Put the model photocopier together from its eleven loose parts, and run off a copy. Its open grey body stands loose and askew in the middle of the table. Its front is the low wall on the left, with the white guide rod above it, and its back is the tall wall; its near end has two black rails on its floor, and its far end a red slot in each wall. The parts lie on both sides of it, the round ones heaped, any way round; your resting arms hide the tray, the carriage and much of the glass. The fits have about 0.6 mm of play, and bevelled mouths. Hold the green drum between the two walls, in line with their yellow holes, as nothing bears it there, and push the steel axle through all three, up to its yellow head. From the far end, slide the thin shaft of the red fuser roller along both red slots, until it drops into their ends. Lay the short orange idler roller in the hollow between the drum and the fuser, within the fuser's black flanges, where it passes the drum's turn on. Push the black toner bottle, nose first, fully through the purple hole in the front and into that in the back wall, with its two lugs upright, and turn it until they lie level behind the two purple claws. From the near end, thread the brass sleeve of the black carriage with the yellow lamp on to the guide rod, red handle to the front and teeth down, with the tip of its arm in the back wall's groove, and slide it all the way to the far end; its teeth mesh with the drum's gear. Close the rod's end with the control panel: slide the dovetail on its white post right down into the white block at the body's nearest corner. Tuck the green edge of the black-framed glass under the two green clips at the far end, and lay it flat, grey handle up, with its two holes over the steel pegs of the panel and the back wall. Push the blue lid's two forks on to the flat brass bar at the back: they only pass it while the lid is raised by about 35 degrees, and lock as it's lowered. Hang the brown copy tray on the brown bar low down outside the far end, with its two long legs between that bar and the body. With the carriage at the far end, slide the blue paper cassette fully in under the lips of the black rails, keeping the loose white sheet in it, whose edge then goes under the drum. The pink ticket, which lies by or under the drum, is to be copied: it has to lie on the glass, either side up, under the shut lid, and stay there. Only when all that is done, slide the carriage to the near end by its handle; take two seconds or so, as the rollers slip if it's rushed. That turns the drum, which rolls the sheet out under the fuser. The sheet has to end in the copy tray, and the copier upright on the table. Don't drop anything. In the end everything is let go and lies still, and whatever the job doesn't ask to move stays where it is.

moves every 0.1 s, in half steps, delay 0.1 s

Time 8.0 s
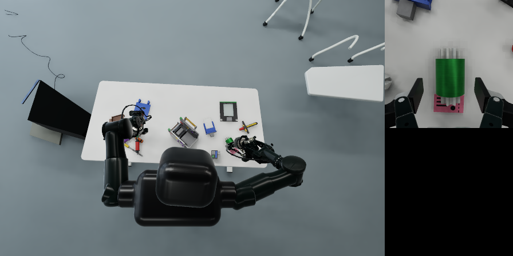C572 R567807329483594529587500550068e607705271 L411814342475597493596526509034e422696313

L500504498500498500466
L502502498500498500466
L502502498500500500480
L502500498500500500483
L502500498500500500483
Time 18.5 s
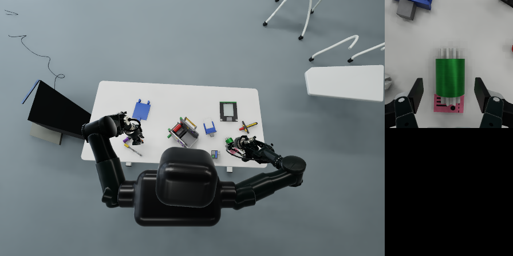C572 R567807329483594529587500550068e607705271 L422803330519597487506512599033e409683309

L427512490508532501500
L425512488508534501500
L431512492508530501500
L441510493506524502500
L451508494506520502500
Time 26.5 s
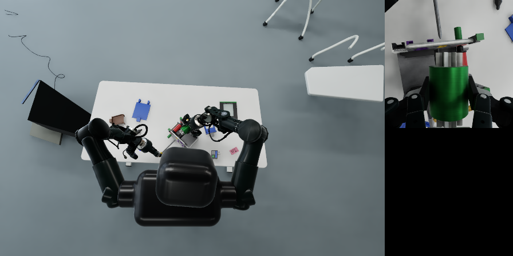C572 R491776340454589500439468573049e563684307 L454800306548585479437550559016e402686307

R476516504502488502490
R484520503502494502490e470502504
R488518501e472498502
R492510505502496502490
R490508505
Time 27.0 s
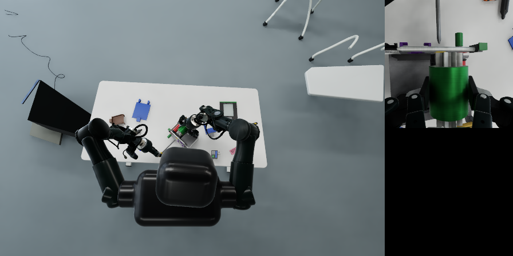C572 R487781341453588497433467567049e555687309 L454800306548585479437550559016e402686307

R492510505502498502490
R492510503e482500501
R492510503502496502490e480500502
R494504504
R494496504
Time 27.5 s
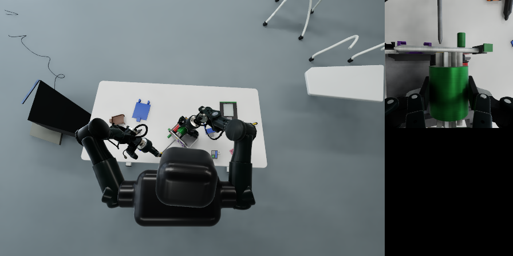C572 R487785341453588496432466565049e553688310 L454800306548585479437550559016e402686307

R494494502
R494494502
R496496502
R496496502
R496496502
R496496502
R498496502
hold
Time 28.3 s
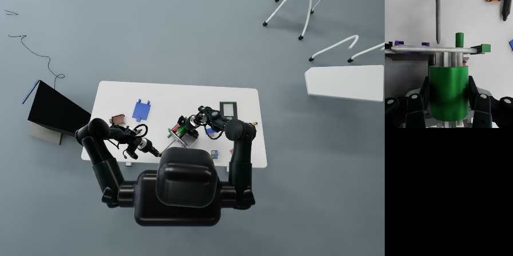C572 R486785341453588497432466564049e552688310 L454800306548585479437550559016e402686307

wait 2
R498510500
R496518502500502500490
R498530500
R500536500
R502540498
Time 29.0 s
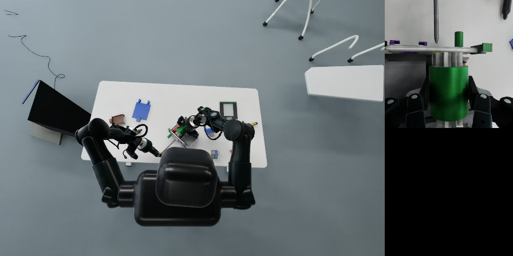C572 R485788342452588497432465565049e551691310 L454800306548585479437550559016e402686307

R502538498
R502538498
R500538498
R502540496 L506498505
R502540496 L513498511
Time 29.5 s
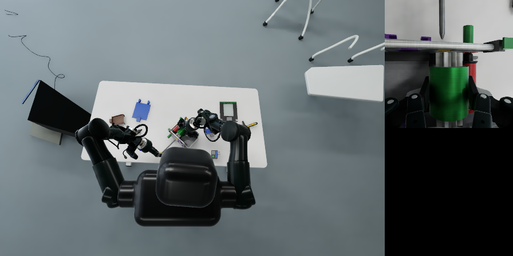C572 R485797342452588497432465565049e549697311 L454799306548585479437550559016e403686307

R502526496498500500508 L513500513
R500510496 L513500515
L513500515
L513500513
L513500515500502500507
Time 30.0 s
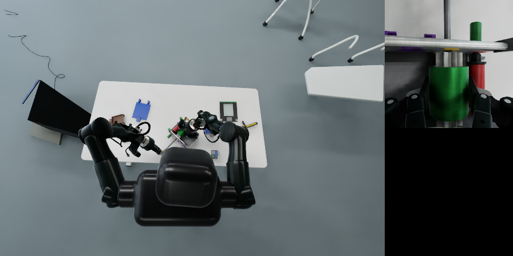C572 R485801342452588497432465565049e548701311 L458799309548585479437550559016e405687308

L515500517
L522500522
L526500526
L526500526
L526500526
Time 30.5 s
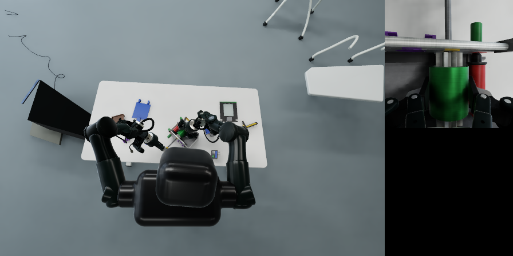C572 R485801341452588497432465565049e548701311 L463799315548585479437550559016e410688310

L526500526
L526500526
R500500502500500500514 L526500526
Re508506499 L526500526
R500500498500500500496e508506499 L526500526
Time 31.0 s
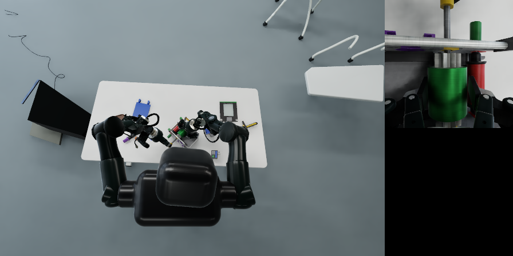C572 R485801342452588497432465565057e548701311 L469799322548585479437550559016e415691312

R502502498500502500490 L524500524
R500500500500500500494 L515500515
L513500511
L513500513
L511500509
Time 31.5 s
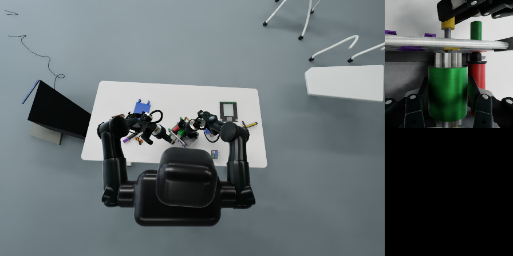C572 R485801342452588497432465565051e549702311 L473799326548585479437550559017e420693313

L509500507
L511500511
L511500511
L511500511502500500490
L511500509
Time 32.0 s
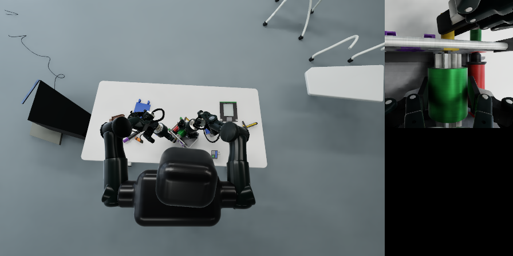C572 R485801342452588497432465565051e549702311 L475799328548585479437550559016e422694313

L507500507
L504500504
L504498504
L504498504
L504500504
L504500504
L504498504
L504498504
L504500504
L504500504
L504498504
L504498504
L504500504
R502500500500500500505 L504500504500500498514
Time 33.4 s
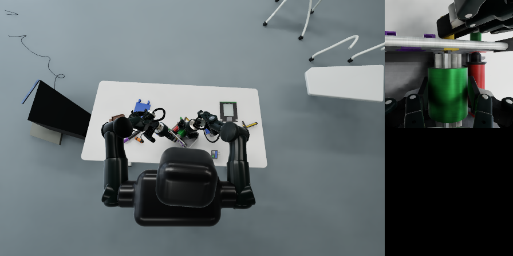C572 R485801342452588497432465565051e549702311 L476799329547586479437550559016e423695313

R500500500500500500505 L504498504500500498513
L502500504502500500509
hold
hold
hold
